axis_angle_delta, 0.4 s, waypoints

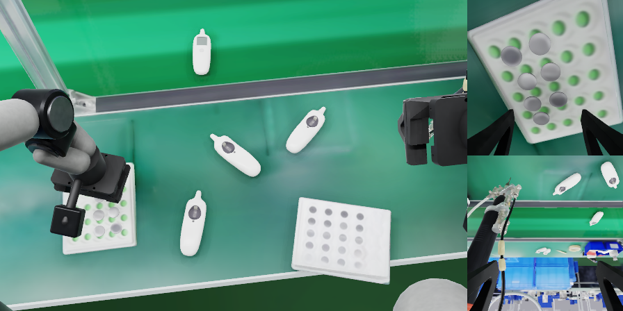R 278 -245 362, 56 2 -83, -2 100 0, 89. L 369 213 50, 0 1 -100, 31 95 1, 61. Camera 11 20 860, 45 -4 -89, -10 -100 0

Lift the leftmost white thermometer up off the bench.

left position: -3.3 -14.6 0.0; rotation: 0.04 -0.08 1.00 2.5; gripper: 6.2
